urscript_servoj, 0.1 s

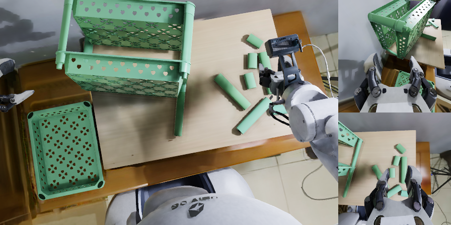R joints -110 -48 91 -135 -60 28 66, 391 -280 361, 70 1 -71, 1 -100 0, 44. L joints 50 -24 -28 -66 65 -57 44, 464 327 433, 36 -89 -29, -93 -36 -6, 77. Camera 201 27 1153, 15 -3 -99, -20 -98 0
servoj([-1.9123, -0.8322, 1.5806, -2.3613, -1.0465, 0.4812, 1.1496]) # right
rq_move(166) # right
servoj([0.8690, -0.4202, -0.4876, -1.1596, 1.1430, -0.9953, 0.7666]) # left
rq_move(99) # left

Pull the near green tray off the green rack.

servoj([-1.8207, -0.8675, 1.4250, -2.3197, -1.1542, 0.5687, 1.1896]) # right
rq_move(167) # right
servoj([0.5590, -0.4459, -0.1103, -1.1058, 1.1818, -1.0000, 0.8623]) # left
rq_move(101) # left
